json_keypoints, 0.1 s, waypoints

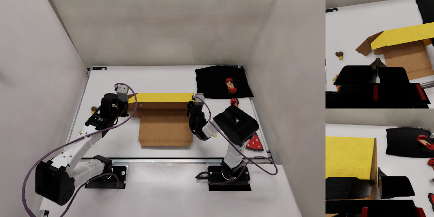R 375 -151 78, 98 0 -21, 0 -100 0, 8. L 299 212 182, 85 -17 -50, -20 -98 -1, 0. Camera -209 2 946, 54 2 -84, 1 -100 -2
{"right": {"points": [257.8, -151.0, 103.3, 375.2, -136.9, 78.2, 375.2, -165.2, 78.3]}, "left": {"points": [197.0, 232.8, 242.6, 296.7, 202.6, 182.2, 300.7, 222.2, 182.4]}}

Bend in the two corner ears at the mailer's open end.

{"right": {"points": [257.2, -151.5, 102.6, 374.5, -141.5, 77.5, 374.5, -161.5, 77.5]}, "left": {"points": [242.5, 226.6, 247.3, 342.0, 195.9, 186.9, 346.1, 215.4, 187.0]}}
